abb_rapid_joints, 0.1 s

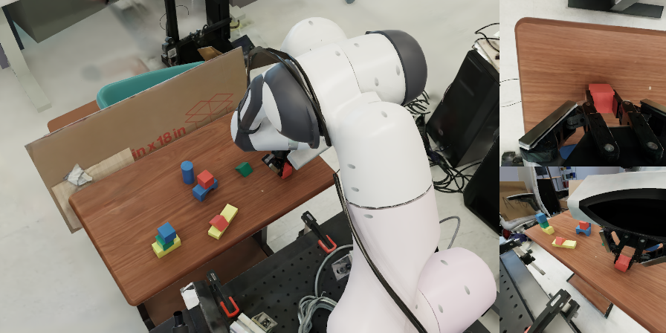R joints -3 35 -12 -125 18 160 -38, 520 -158 24, 1 0 -100, -14 99 0, 29. Camera -125 345 1146, 50 -31 -81, -53 -85 0
MoveAbsJ [-3.4,35.1,-11.6,-125.3,18.3,159.9,-38.0], vmax, fine, tool0;
g_MoveTo 28.8;

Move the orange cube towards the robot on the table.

MoveAbsJ [-2.1,31.7,-13.1,-126.8,17.1,157.8,-37.0], vmax, fine, tool0;
g_MoveTo 0.0;
